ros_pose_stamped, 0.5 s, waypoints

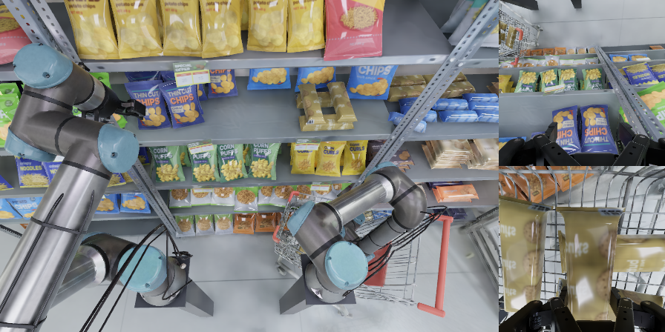R 265 -488 -696, -24 25 -94, -35 -92 -16, 60. L 366 331 309, 45 -2 -89, 2 100 -1, 88. Camera -160 -4 877, 53 -1 -85, -2 -100 1
right_pose: {position: {x: 0.2646, y: -0.4881, z: -0.6956}, orientation: {x: -0.970, y: 0.164, z: 0.142, w: 0.106}}
right_gripper: {position: 0.0598}
left_pose: {position: {x: 0.3662, y: 0.3308, z: 0.3090}, orientation: {x: 0.011, y: 0.972, z: -0.007, w: 0.234}}
left_gripper: {position: 0.0876}

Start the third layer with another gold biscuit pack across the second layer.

right_pose: {position: {x: 0.2906, y: -0.4665, z: -0.5136}, orientation: {x: -0.893, y: 0.403, z: 0.145, w: 0.135}}
right_gripper: {position: 0.0592}
